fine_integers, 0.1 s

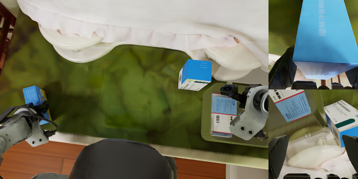R 272 -232 168, 27 13 -96, 27 94 20, 72. L 170 324 46, 43 24 -87, -47 88 1, 55. Camera 121 7 702, 23 4 -97, 17 -99 0
27156,-23216,16795,4358,28509,2458,7212,16983,32444,4644,-6393,25656,1810,5534

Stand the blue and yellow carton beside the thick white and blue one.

27173,-23227,16808,4364,28503,2460,7240,17075,32378,4691,-6400,25651,1806,4236
